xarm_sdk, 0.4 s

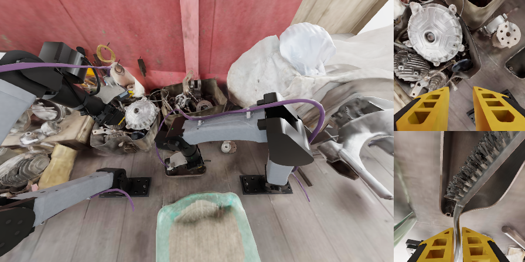R 85 -5 103, -6 -19 -98, 96 24 -10, 5. L 206 282 288, 36 -10 -93, -58 -80 -14, 25. Camera -81 -7 618, 54 0 -84, -2 -100 -1
right.set_servo_cartesian([84.8, -5.2, 102.5, -174.0, 10.0, 105.2])
right.set_gripper_position(49)
left.set_servo_cartesian([205.8, 282.0, 287.8, -171.6, -20.3, -38.9])
left.set_gripper_position(230)

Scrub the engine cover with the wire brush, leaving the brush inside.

right.set_servo_cartesian([89.4, 5.0, 87.7, -175.8, 11.2, 104.3])
right.set_gripper_position(0)
left.set_servo_cartesian([208.3, 290.6, 278.8, -172.8, -18.1, -37.4])
left.set_gripper_position(237)
